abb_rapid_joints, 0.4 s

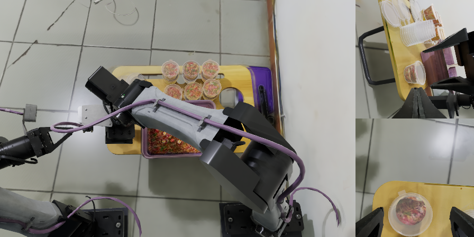R joints 51 118 82 -34 -15 -39, 252 158 65, 1 43 -90, 100 5 3, 66. L joints 48 118 53 -72 63 74, 239 273 79, 44 -84 -31, -22 -43 87, 0. Camera 60 1 727, 30 -3 -95, -4 -100 2
T_ROB_R: MoveAbsJ [51.5,117.9,82.5,-34.1,-15.3,-38.9], vmax, fine, tool0;
T_ROB_R: g_MoveTo 65.7;
T_ROB_L: MoveAbsJ [47.9,117.9,53.2,-72.5,62.6,73.8], vmax, fine, tool0;
T_ROB_L: g_MoveTo 0.0;

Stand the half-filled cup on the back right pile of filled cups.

T_ROB_R: MoveAbsJ [52.0,121.0,81.9,-34.1,-14.5,-38.0], vmax, fine, tool0;
T_ROB_R: g_MoveTo 66.8;
T_ROB_L: MoveAbsJ [48.0,119.0,56.5,-74.8,62.3,79.7], vmax, fine, tool0;
